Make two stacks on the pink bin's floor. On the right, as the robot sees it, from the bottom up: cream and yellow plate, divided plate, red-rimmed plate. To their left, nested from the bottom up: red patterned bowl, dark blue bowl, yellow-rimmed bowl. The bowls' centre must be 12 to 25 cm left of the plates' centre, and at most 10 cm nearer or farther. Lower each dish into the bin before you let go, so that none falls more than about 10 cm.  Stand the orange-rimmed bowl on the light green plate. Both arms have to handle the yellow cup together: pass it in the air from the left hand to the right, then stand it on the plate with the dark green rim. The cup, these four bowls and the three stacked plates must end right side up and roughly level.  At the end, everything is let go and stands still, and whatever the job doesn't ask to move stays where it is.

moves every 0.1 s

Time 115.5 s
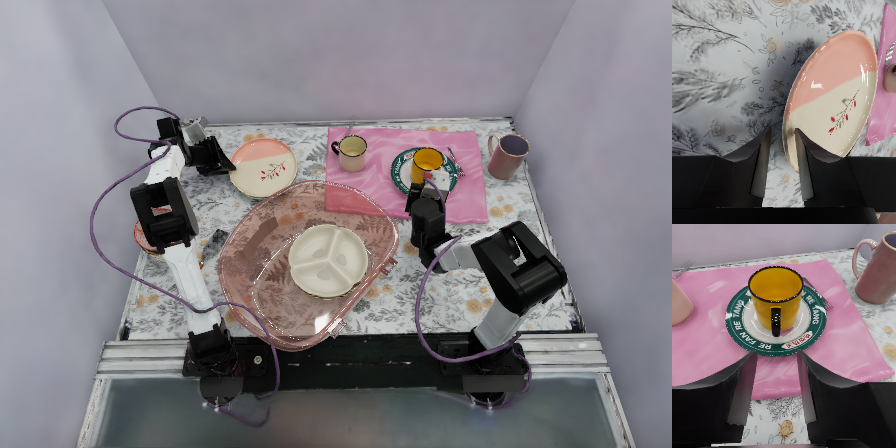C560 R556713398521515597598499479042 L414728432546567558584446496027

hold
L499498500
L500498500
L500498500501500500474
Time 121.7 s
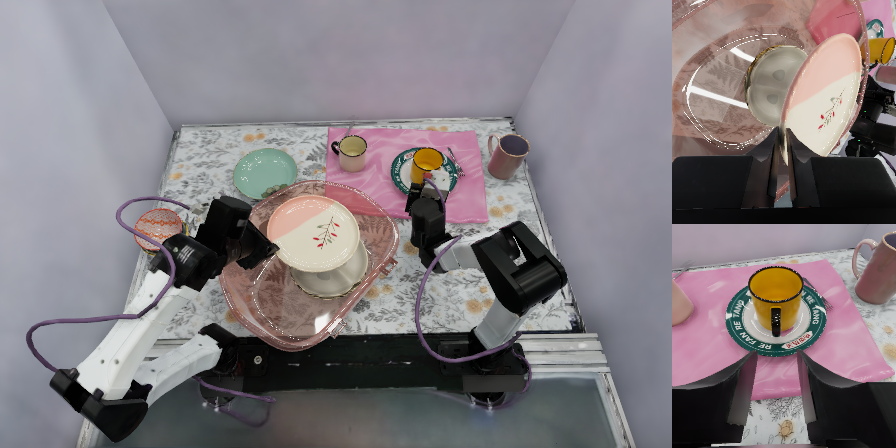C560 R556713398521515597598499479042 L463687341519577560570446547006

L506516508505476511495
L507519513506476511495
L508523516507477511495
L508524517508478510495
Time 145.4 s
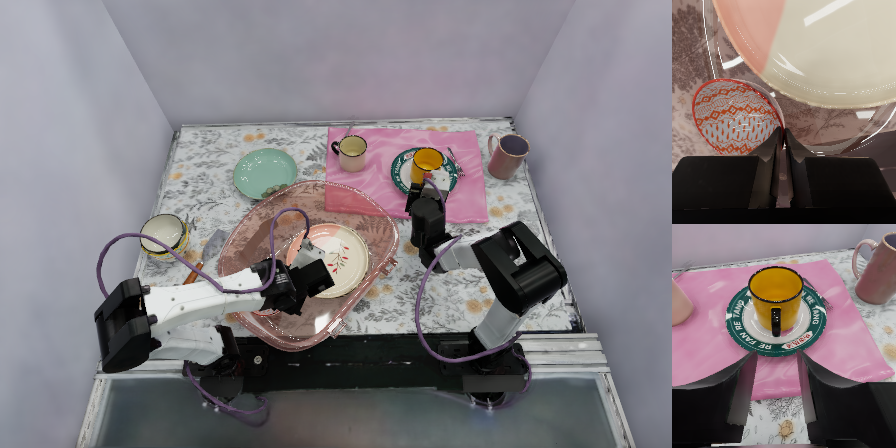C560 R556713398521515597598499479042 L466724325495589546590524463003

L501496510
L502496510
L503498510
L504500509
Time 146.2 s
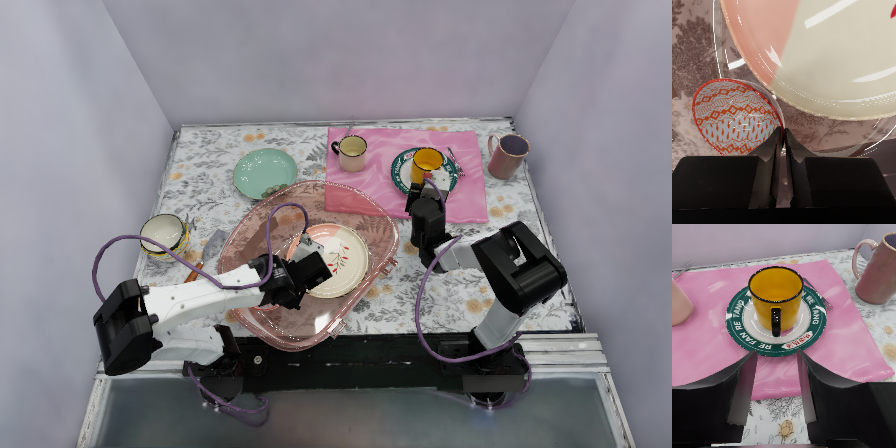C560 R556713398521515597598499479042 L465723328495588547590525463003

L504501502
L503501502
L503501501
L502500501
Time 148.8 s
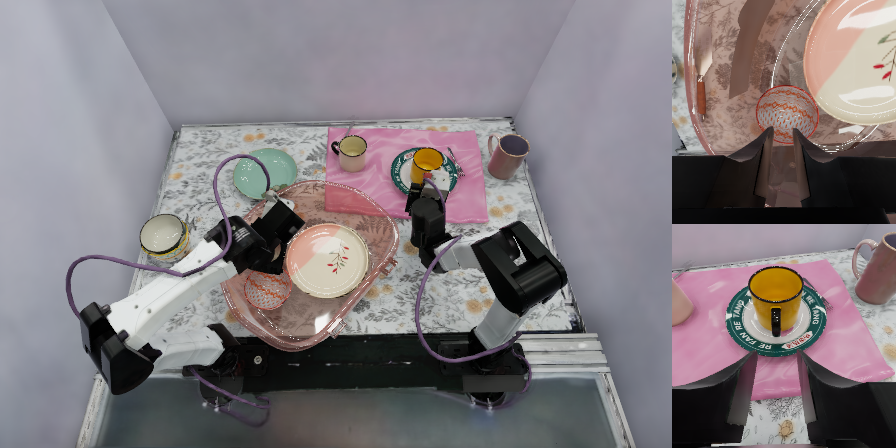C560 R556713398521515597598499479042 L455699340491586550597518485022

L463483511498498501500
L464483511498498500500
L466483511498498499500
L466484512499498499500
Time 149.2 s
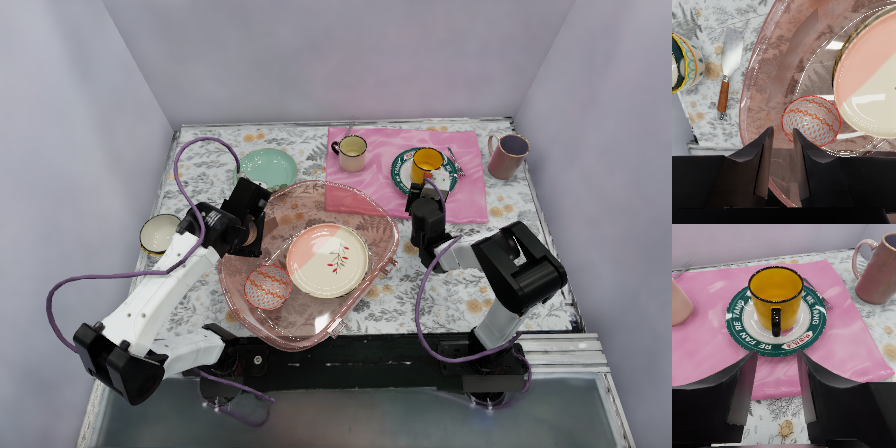C560 R556713398521515597598499479042 L443693346488586550598517495022

L467486512499498498500
L467491513499498498500
L468494515499498497500
L468499518499499497500
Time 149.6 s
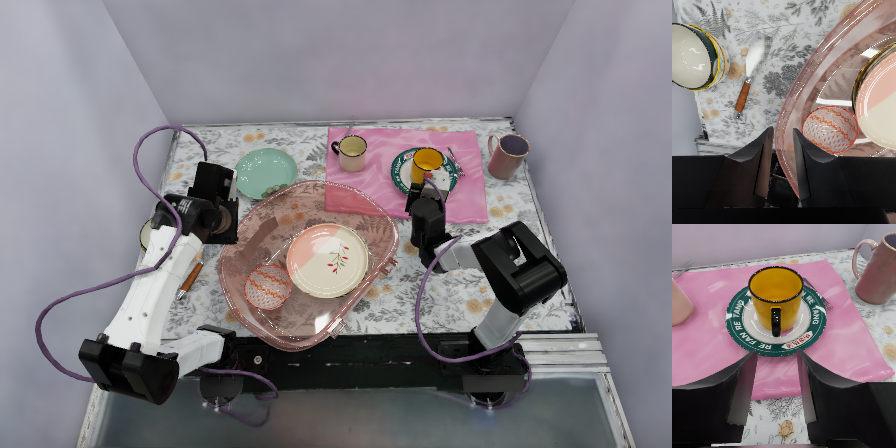C560 R556713398521515597598499479042 L431689351484586549599515505022

L470502522500499497500
L470505524502499496500
L471506525503499496500
L470506526504499496500
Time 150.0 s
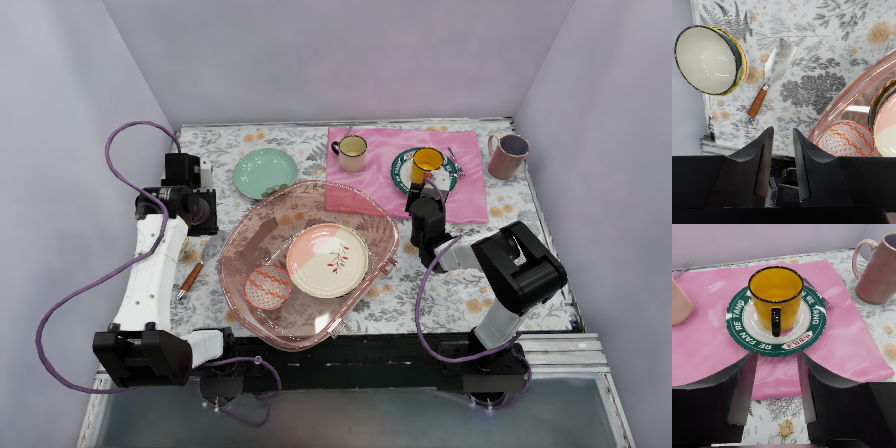C560 R556713398521515597598499479042 L418691356482587546598513513022

L470506527504499496500
L470505528504498496500
L469503529505498496500
L469503529506498496500
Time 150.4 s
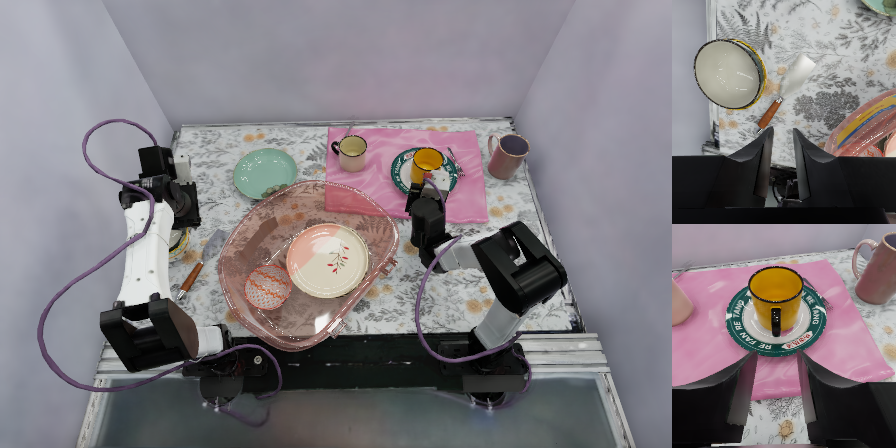C560 R556713398521515597598499479042 L407694362481587546597510521022

L469504529506497496500
L481502522505500497500
L484505521505499498500
L487507518505499498500
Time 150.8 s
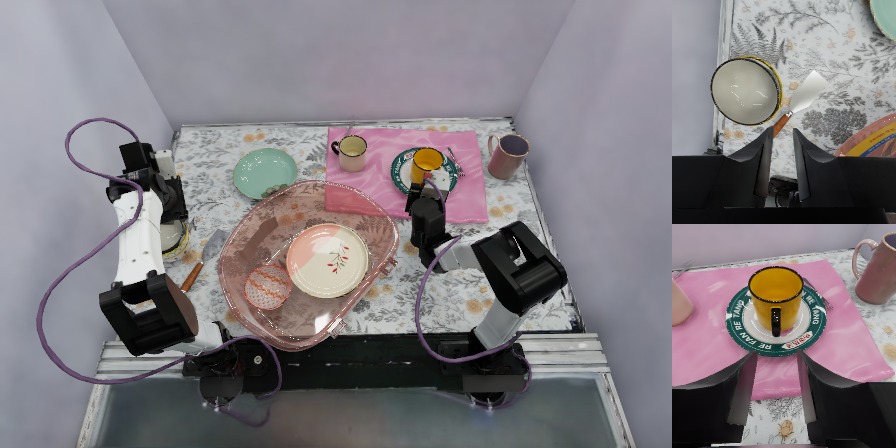C560 R556713398521515597598499479042 L399696368480586546596507527022

L485509518505498497500
L488508514504499497500
L494509512503500498500
L499509509504500498500
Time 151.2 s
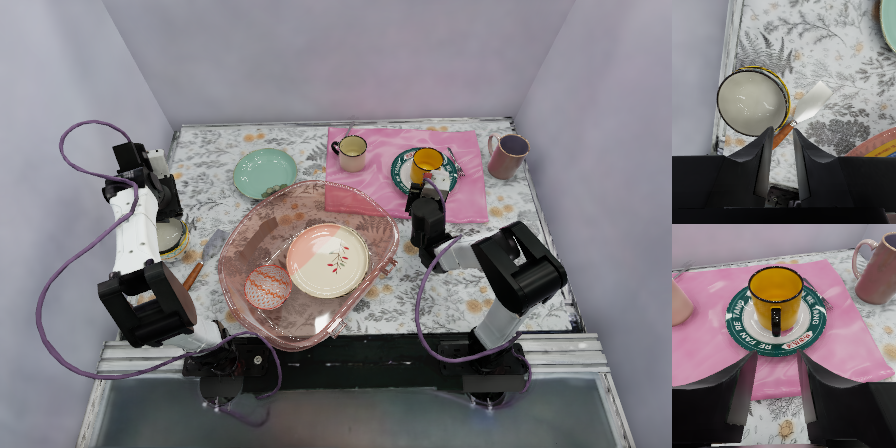C560 R556713398521515597598499479042 L394698370480586547595506530022

L500511508503500498500
L501515506502500497500
L502519503501500497500
L503522501500499496500
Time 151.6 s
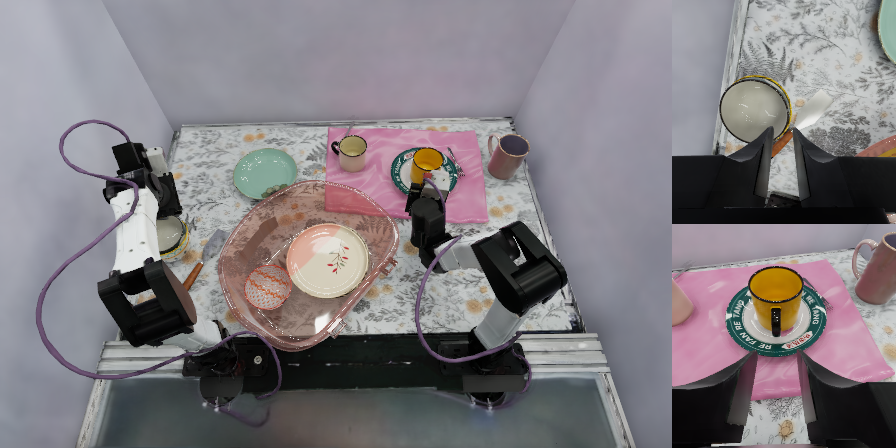C560 R556713398521515597598499479042 L393699372478584550595506531022

L503522500500499496500
L502520501500499496500
L503517500500499496500
L504514500500500496500
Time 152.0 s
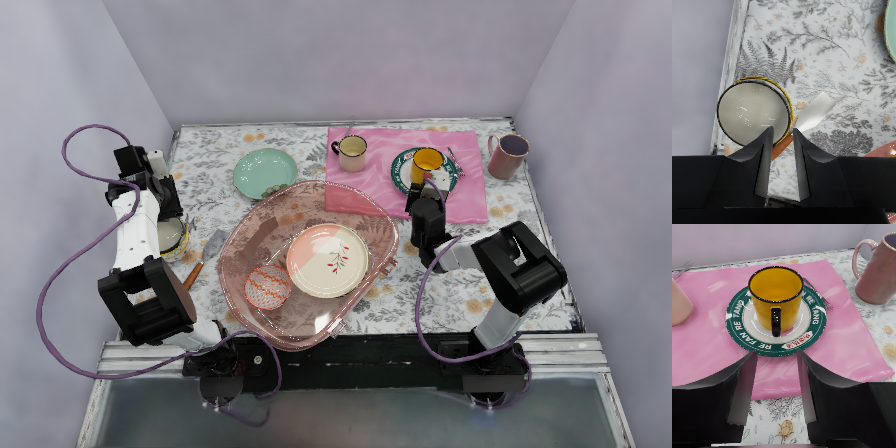C560 R556713398521515597598499479042 L392701373478584550594506532022

L506513499499500496500
L506512499499500496500
L506512498499500496500
L506512498499501496500
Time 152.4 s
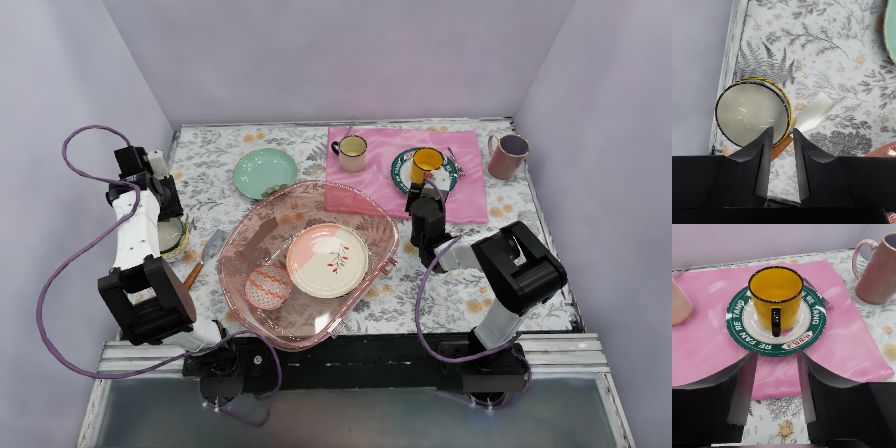C560 R556713398521515597598499479042 L393702373479584550594505533022

L505511498499501497500
L504507499
L501502500
hold
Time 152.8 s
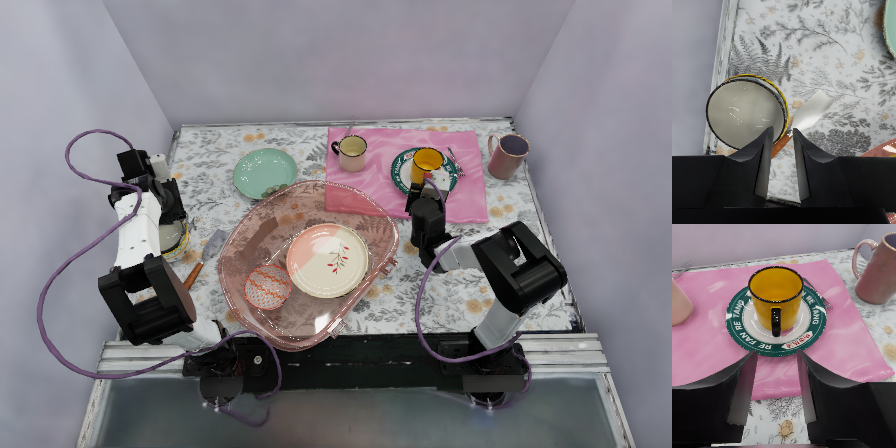C560 R556713398521515597598499479042 L394704373481585549595503532022

hold
hold
hold
L500508500500500499500
L501515501501500499500
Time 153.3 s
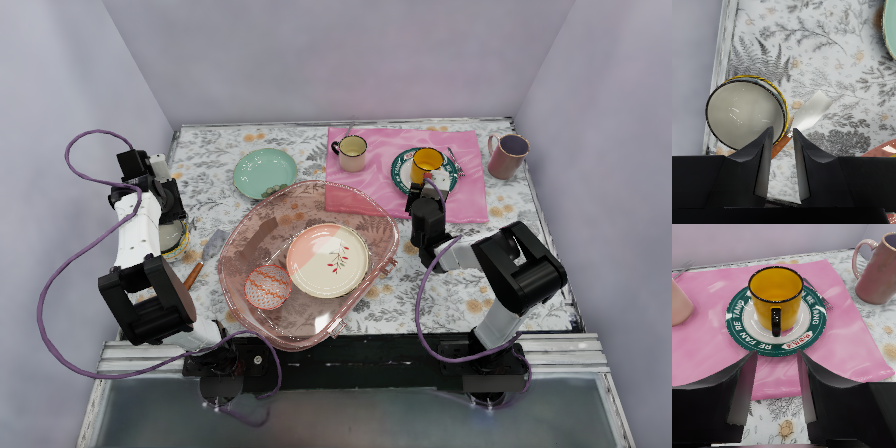C560 R556713398521515597598499479042 L394705373481585549595502532022

L501519501
L501513502502500499500
L500508504
L499505505
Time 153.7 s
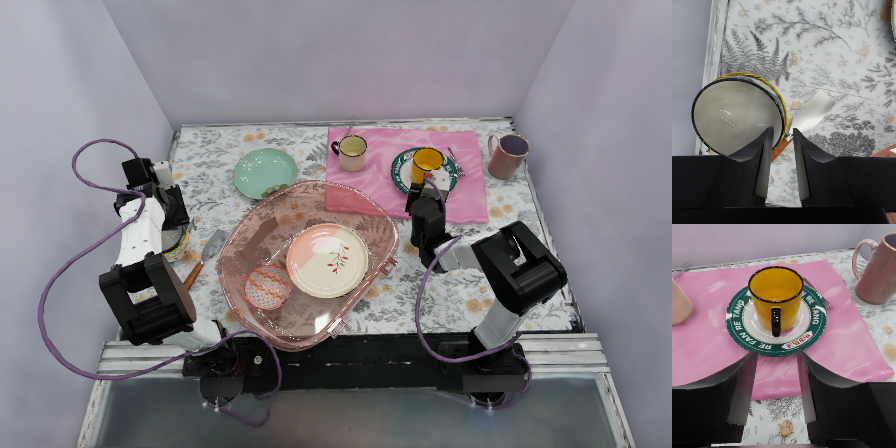C560 R556713398521515597598499479042 L394710372483585549595501532022

L499507504
L499507503
L499508503
L499509503
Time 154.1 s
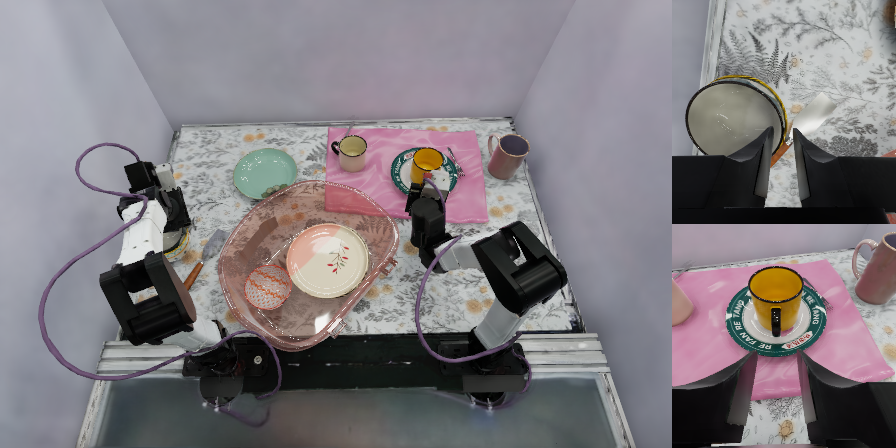C560 R556713398521515597598499479042 L394713373482585550595501532022

L499507502
L499504502
L499501502
hold
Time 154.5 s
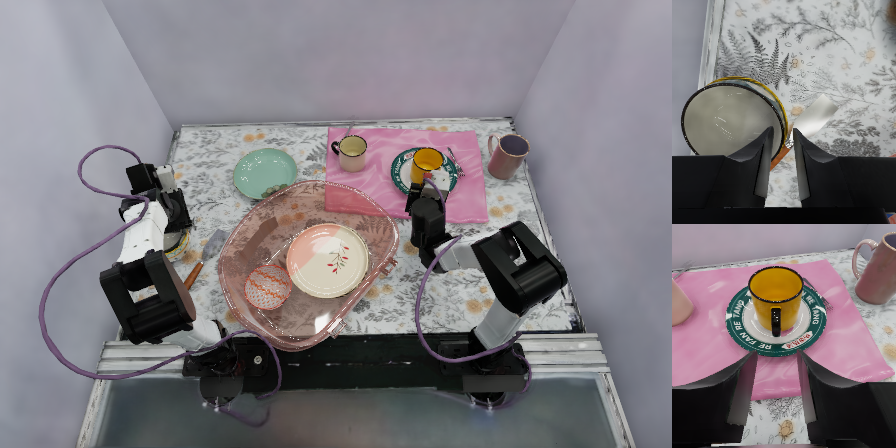C560 R556713398521515597598499479042 L394714373482584551595501532022

hold
hold
hold
L500501500500500500478
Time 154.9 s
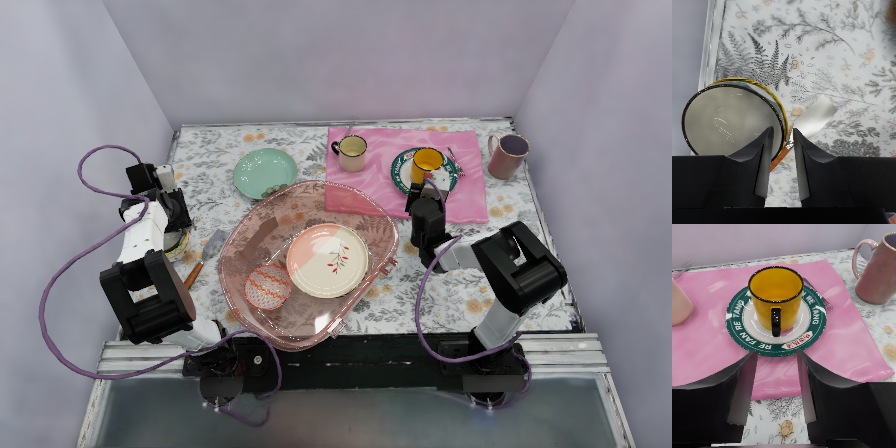C560 R556713398521515597598499479042 L394714373482584551595501532018

L500500500500500500478
L500500500500500500487
hold
L500496500
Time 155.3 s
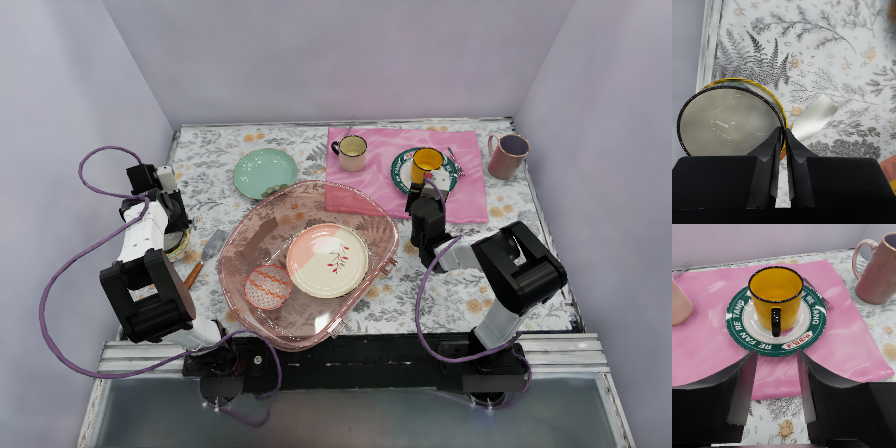C560 R556713398521515597598499479042 L394715373483585550595500532004

L500496500
L500481500
L500466500
L500452500
L499441502
L499453501
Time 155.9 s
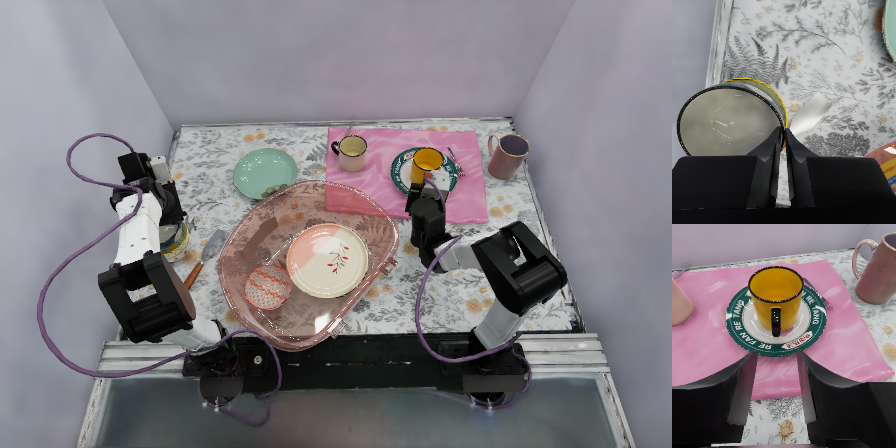C560 R556713398521515597598499479042 L394705374483585551595500532004

L501470498
L502486495
L502490496
L500488499
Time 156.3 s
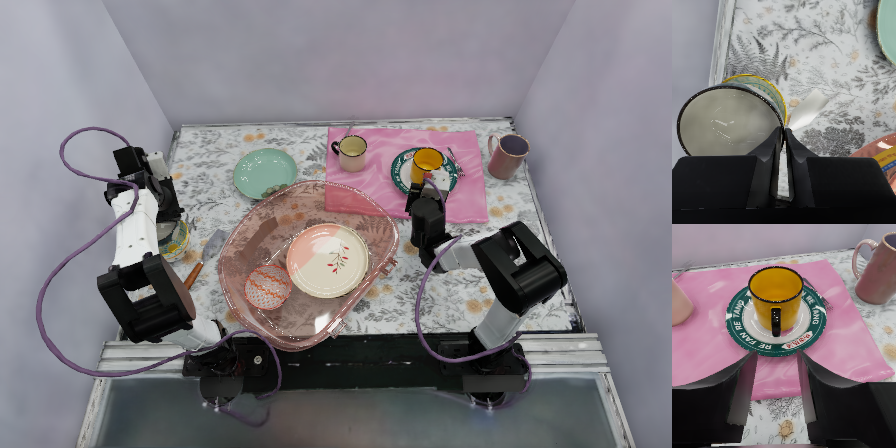C560 R556713398521515597598499479042 L394703373484586549595500532004

L499487502
L499486503503500502497
L498487504503500502497
L499489503503500502497
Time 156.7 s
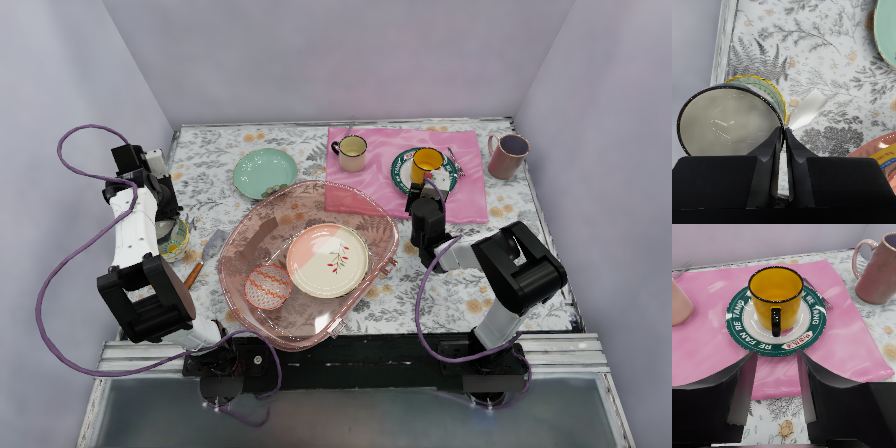C560 R556713398521515597598499479042 L394701373483585550595500532004

L499494501
L500497499
hold
hold
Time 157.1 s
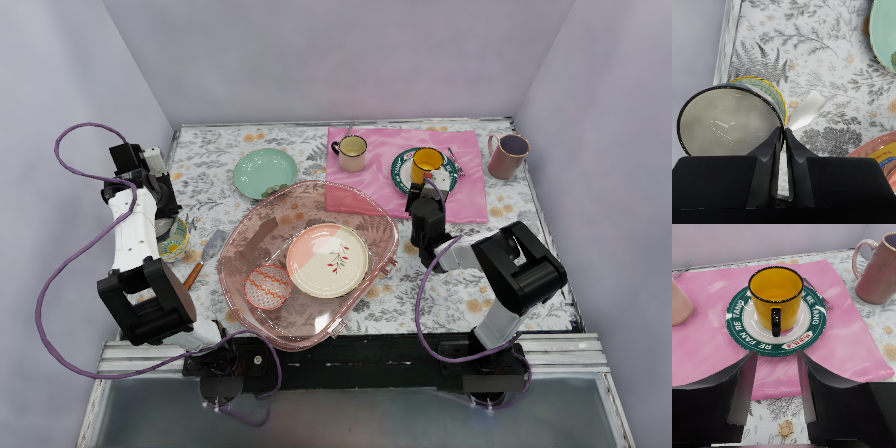C560 R556713398521515597598499479042 L394699373483584551595500532004

L499502500
L499502500
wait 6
L512496496499500499497
L524489493
L534484488500500498497
L541478486500500498497
L540477484500499498497
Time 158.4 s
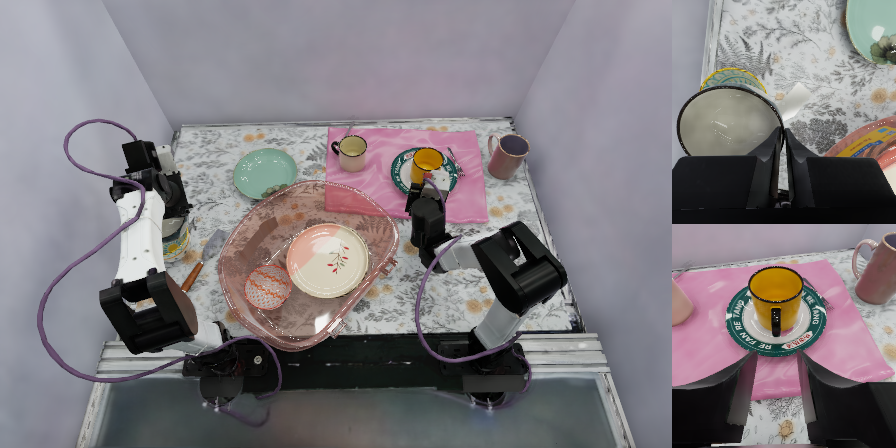C560 R556713398521515597598499479042 L404695371485584552595498530004

L538479483499498498497
L536480483498498498497
L536480482498497498497
L535478482499497499497
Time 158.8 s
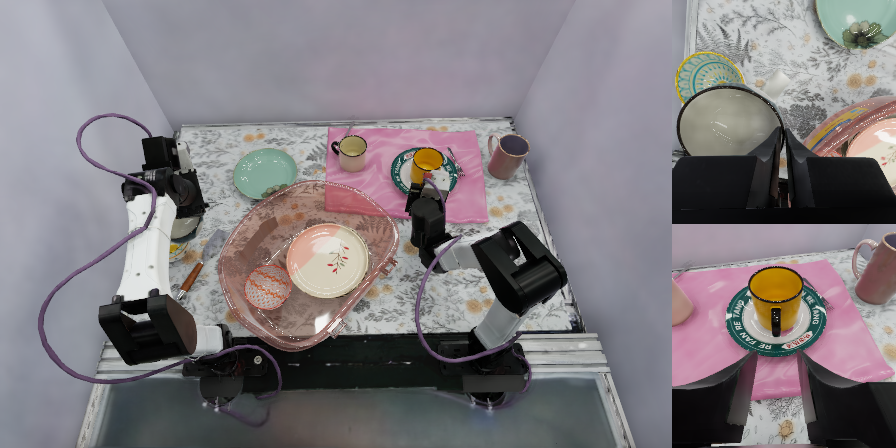C560 R556713398521515597598499479042 L416689368488584553596496529004

L534478481499497499497
L533477481498496499497
L532477481498496500497
L531479480498496500497
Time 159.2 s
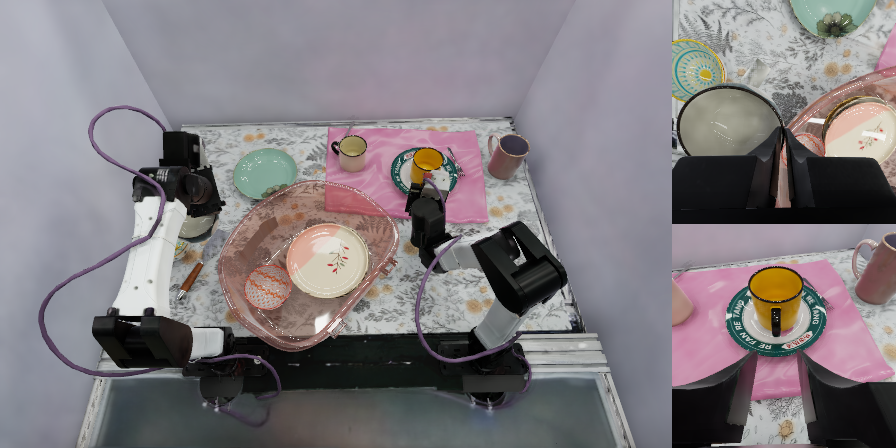C560 R556713398521515597598499479042 L429681364491584554596493527004

L531481479497496500497
L531484479497495500497
L531485480498495500497
L533491482498495500497
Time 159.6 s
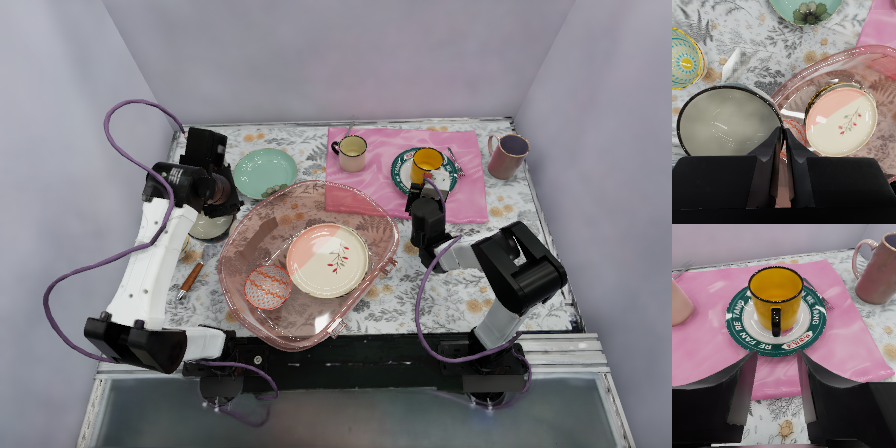C560 R556713398521515597598499479042 L441675360493584555596491526004

L533497484497495500497
L533504486498495499497
L533510489498495499497
L531519490498494499497
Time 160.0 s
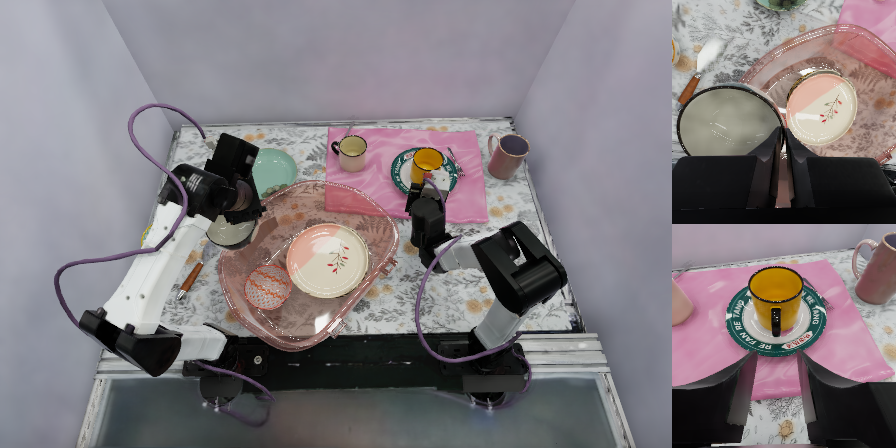C560 R556713398521515597598499479042 L454673355498583556596486525004

L529527490498495499497
L524537487498494500497
L520539486499494500497
L513537483501494501497
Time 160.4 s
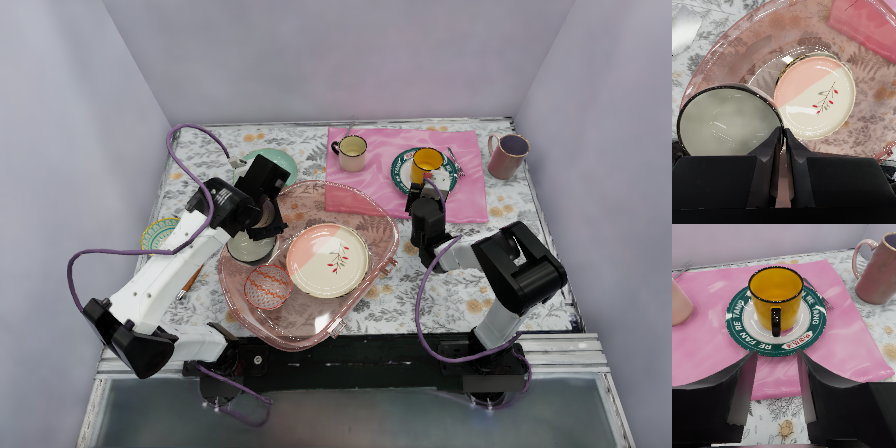C560 R556713398521515597598499479042 L463683349499585552596485526004

L507535482502494501497
L501537482501493503497
L498539482500493504497
L496542485499493507497
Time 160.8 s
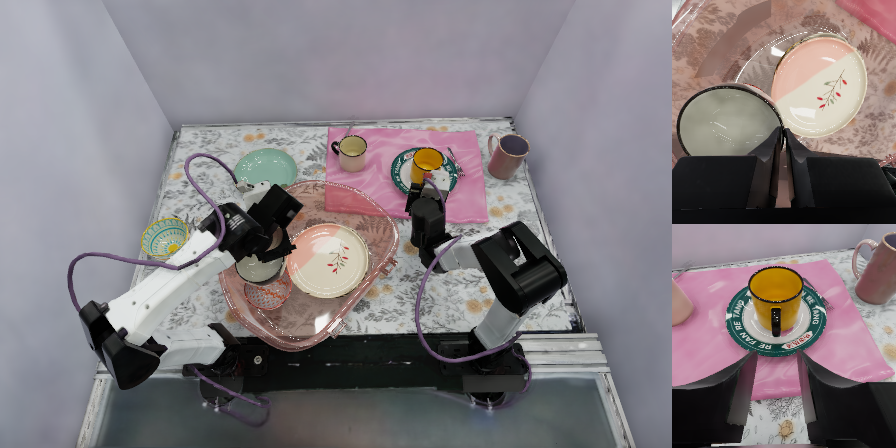C560 R556713398521515597598499479042 L466693342498586551595485528004

L494545487498493508497
L493544493498493509497
L492541497499494508497
L492535501500495507497
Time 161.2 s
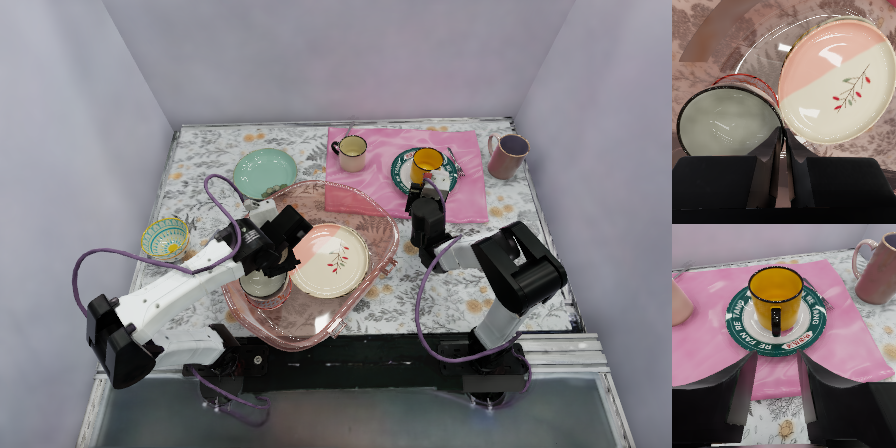C560 R556713398521515597598499479042 L466704339493587549594489533004

L493527502500497507497
L493524501500498507497
L493522501500498507497
L492525499500499507497
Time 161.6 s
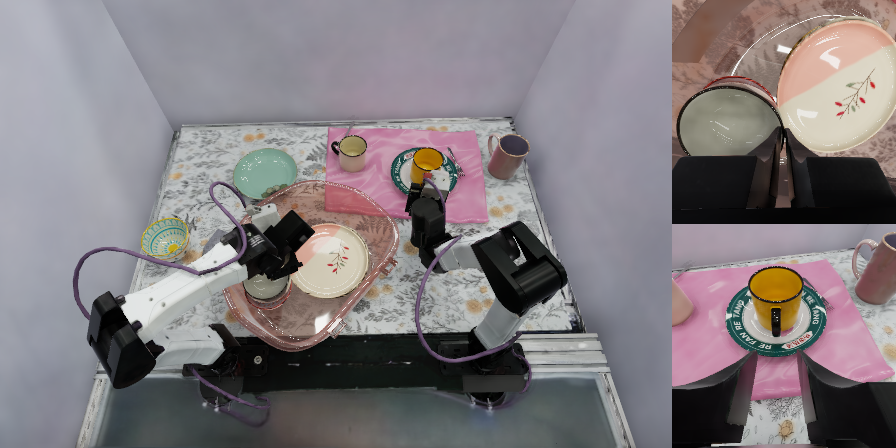C560 R556713398521515597598499479042 L466708340493587549593488534004

L491524498499499508497
L491523499499499507497
L491520499499499507497
L490521499499499507497
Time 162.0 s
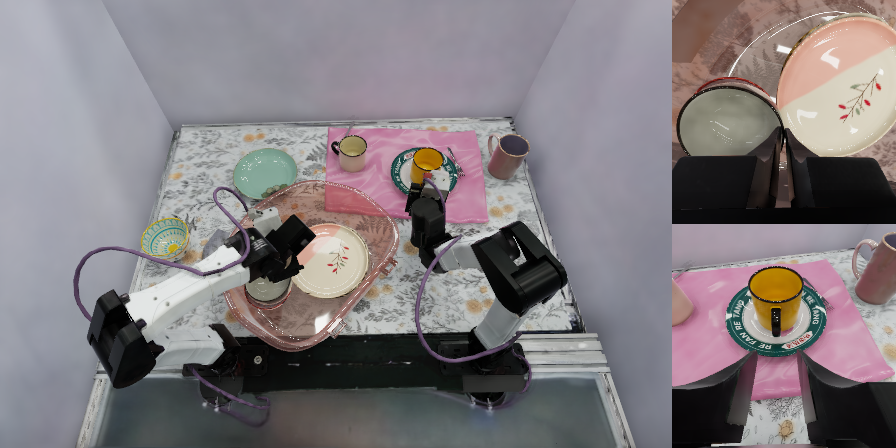C560 R556713398521515597598499479042 L467712340493587550593487534004

L489521498499499508497
L489519498499499508497
L490515498499499508497
L490513498499499507497
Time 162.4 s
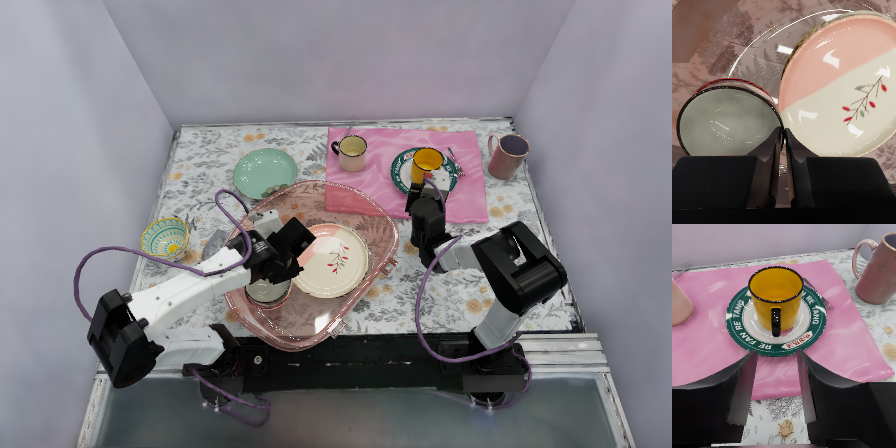C560 R556713398521515597598499479042 L466714340493587550593488534004

L490512498499499507497
L490512498499499507497
L490512498499499507497
L491511498499500507497
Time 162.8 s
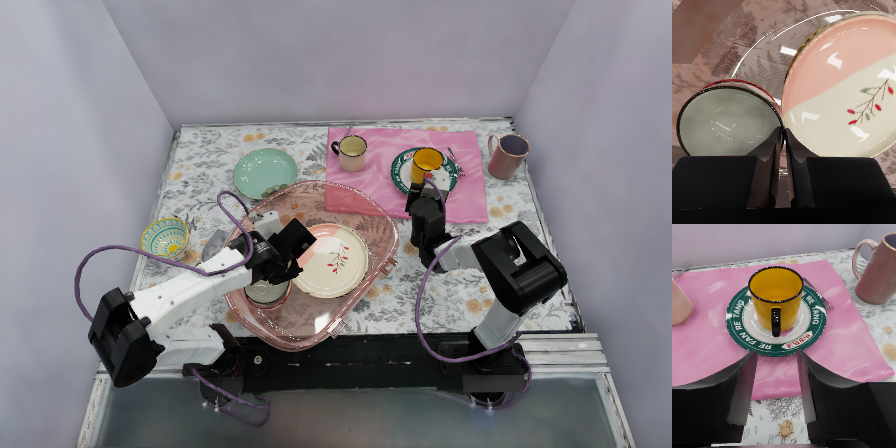C560 R556713398521515597598499479042 L465715340490587549593491535004

L494507498499500505497
L496503499499500503497
L497500499
L497500499
L497500499
L497500499
L497500499
L497500499
L497500499
L498500499
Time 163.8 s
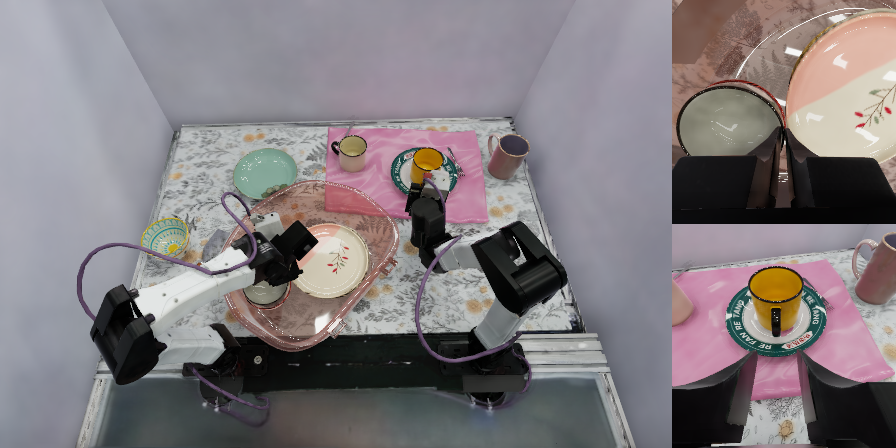C560 R556713398521515597598499479042 L464717340488586549593493535004

hold
hold
hold
hold
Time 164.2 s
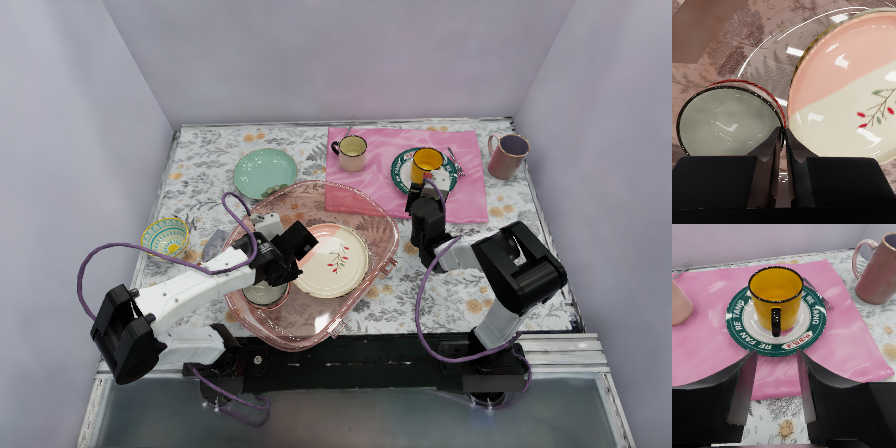C560 R556713398521515597598499479042 L464717339487587548593494535004

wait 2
L501499500500500500521
L501498500500500500521
L501495500500500500519
L503492501
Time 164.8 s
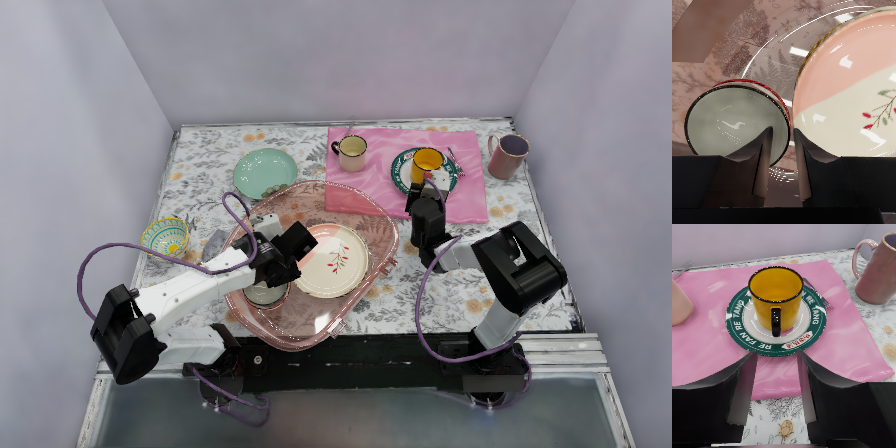C560 R556713398521515597598499479042 L463717339485587548593497535024

L503471503
L502451505500501499500
L491444511499502500500
L477450513496503503500
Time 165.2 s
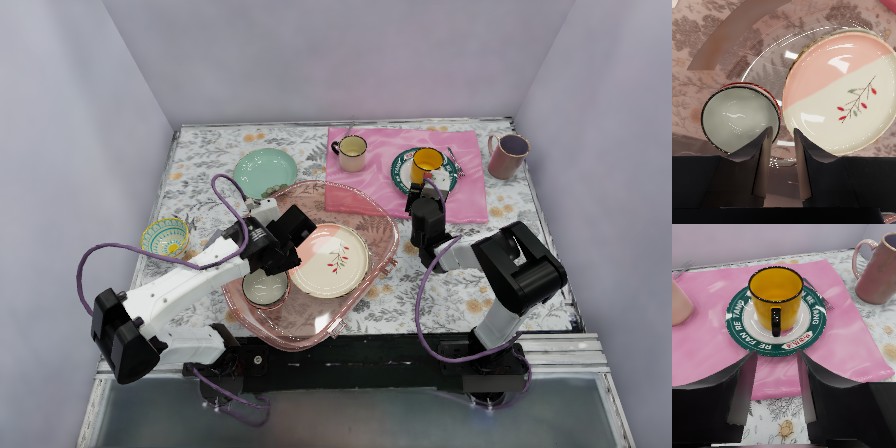C560 R556713398521515597598499479042 L463702342487585550593494535024

L464470513493504505500
L463481511491506505500
L468486512492508503500
L472485514493509501500
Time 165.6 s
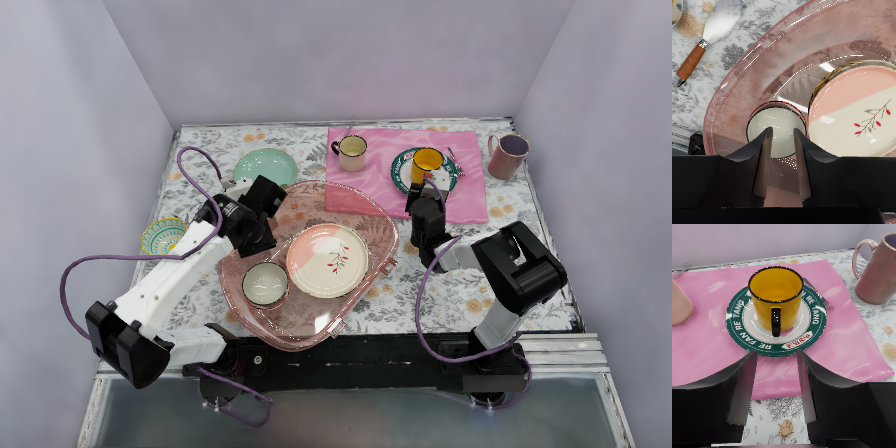C560 R556713398521515597598499479042 L449695348479587545593503538024

L474484517494510500500
L475484519495510500500
L475486521495510499500
L474489522496510499500
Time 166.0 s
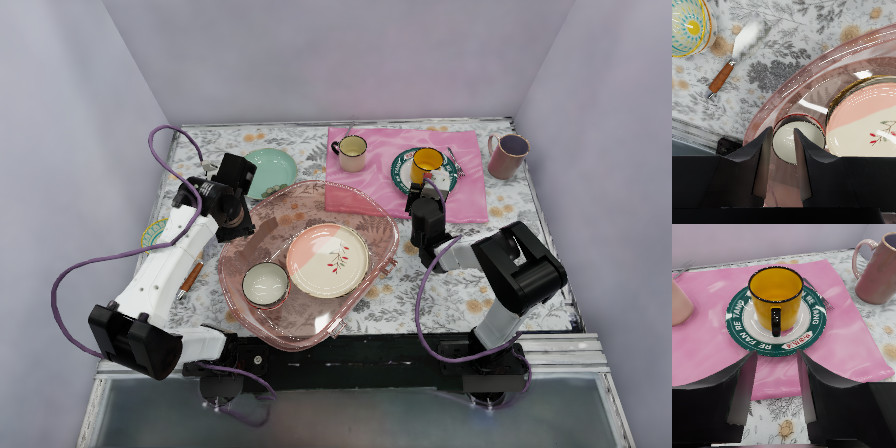C560 R556713398521515597598499479042 L437691353477588541593508536024

L473494522497510499500
L473498523497510499500
L474503525498510498500
L474505530500510498500
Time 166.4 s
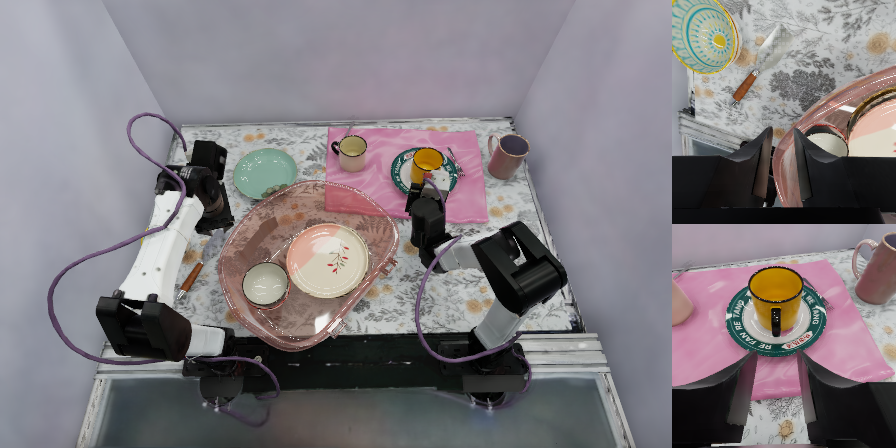C560 R556713398521515597598499479042 L425692357475591533594514532024

L474508532502510498500
L474509534504510498500
L474508536505509498500
L473509537505509498500
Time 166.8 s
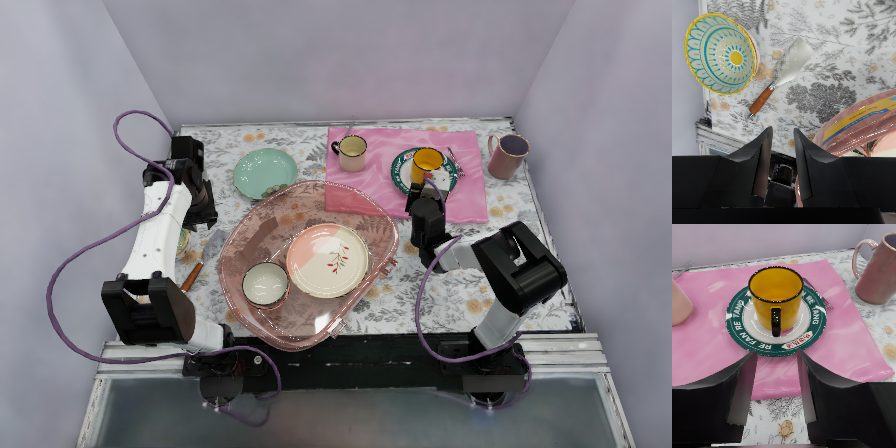C560 R556713398521515597598499479042 L414696362474592530594518528024

L472510538505508499500
L471508539505508499500
L481502533507507499500
L484504531508507499500
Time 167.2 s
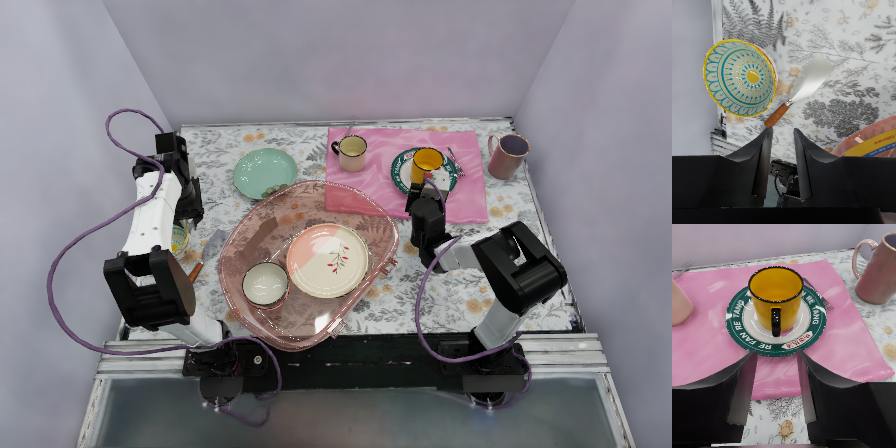C560 R556713398521515597598499479042 L404701367473592527595521525024

L487505527508507499500
L486508526507506498500
L489508522506505498500
L495510519506504497500
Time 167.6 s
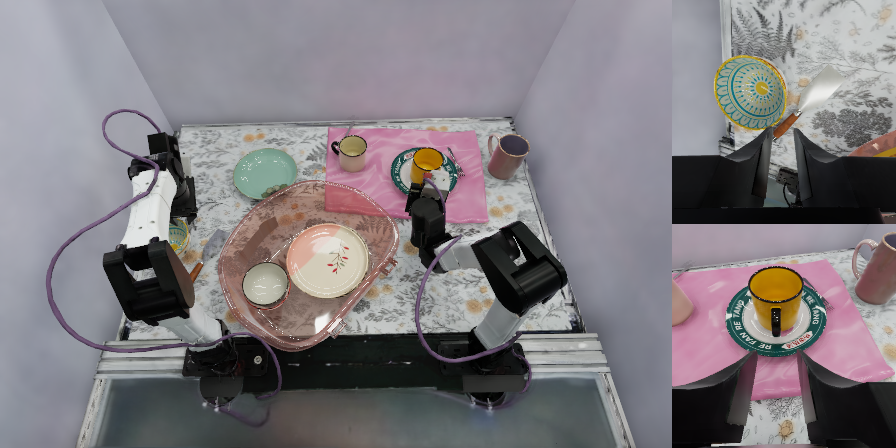C560 R556713398521515597598499479042 L398703370472592528595523522024

L499510517507504497500
L501512515506504497500
L501515511505503497500
L501515510504503497500
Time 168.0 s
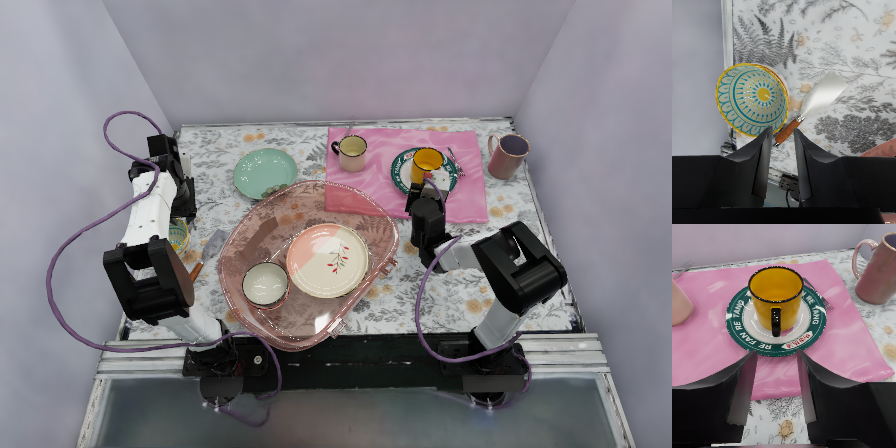C560 R556713398521515597598499479042 L397705371471591529595523521024

L501514510504503497500
L500514511505503497500
L501514511505503496500
L502512510504502496500
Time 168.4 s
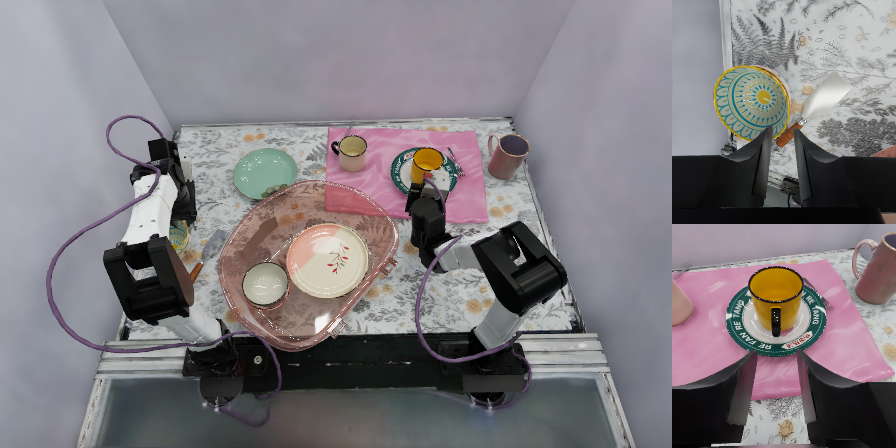C560 R556713398521515597598499479042 L396708371471591529595524520024

L503508510505502496500
L504506510505502496500
L505506510505502496500
L505505509504502496500
